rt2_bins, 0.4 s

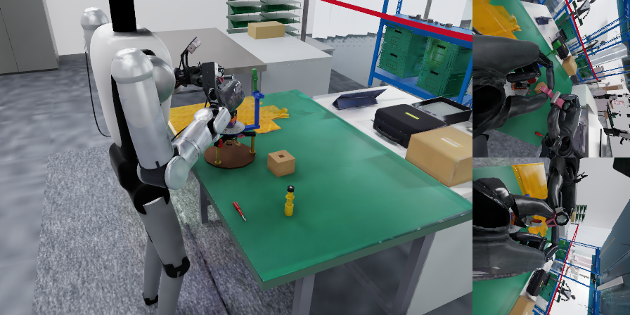R 344 -14 335, 11 99 8, 94 -13 31, 13, tips 62 135 58, 40 126 139, 26 99 68, 2 107 72, -20 113 68. L 347 17 329, 15 -98 -9, -93 -10 -36, 8, tips 44 -127 76, 7 -121 141, -8 -97 68, -29 -99 69, -49 -97 67. Camera -161 -1176 768, 38 77 -51, 90 -44 0

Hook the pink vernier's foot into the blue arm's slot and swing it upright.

0 129 128 128 128 128 129 255 128 128 128 128 128 128 128 128 128 128 128 128 128 128 128 128 127 128 128 128 128 189 131 129 135 128 125 130 128 128 128 128 128 128 128 128 128
